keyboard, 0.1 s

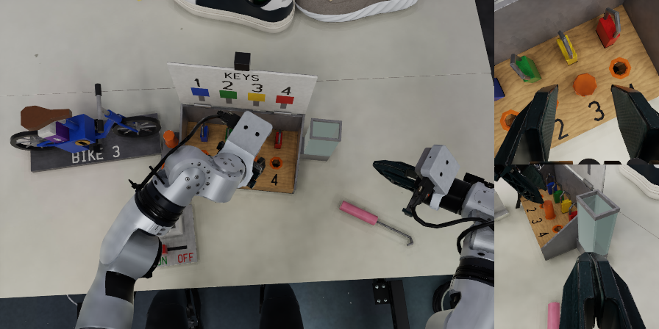R 213 687 187, -80 35 48, 52 2 85, 0. L 3 740 221, 27 84 47, 85 3 -53, 41. Camera 835, 0 96 27, 100 0 0

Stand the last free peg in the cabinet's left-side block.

L> a2 f1 s2 e1
